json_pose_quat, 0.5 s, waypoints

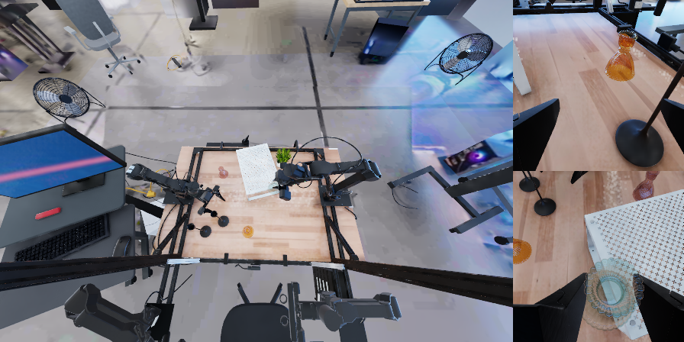R -6 -93 243, 6 67 -74, 100 -7 1, 36. L -95 216 109, -41 -83 -38, -91 41 8, 80. Camera -313 -20 1010, 45 3 -89, 2 -100 -2
{"right": {"position": [-0.006, -0.093, 0.243], "rotation": [0.243, -0.681, -0.636, -0.271], "gripper": 0.036}, "left": {"position": [-0.095, 0.216, 0.109], "rotation": [0.486, 0.471, -0.684, 0.273], "gripper": 0.080}}

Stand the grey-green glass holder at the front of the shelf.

{"right": {"position": [0.062, -0.079, 0.240], "rotation": [0.232, -0.709, -0.603, -0.281], "gripper": 0.000}, "left": {"position": [-0.095, 0.216, 0.108]}}
